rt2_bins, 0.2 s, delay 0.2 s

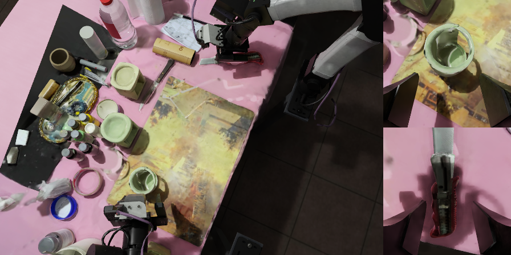R 274 -313 36, 24 8 -97, 49 -87 5, 65. L 333 224 86, 42 -77 -49, -88 -47 -3, 87. Camera 225 130 787, 9 -20 -98, -91 -41 0

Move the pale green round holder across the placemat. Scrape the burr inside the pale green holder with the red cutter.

0 125 127 121 128 136 128 63 131 118 121 128 132 121 0
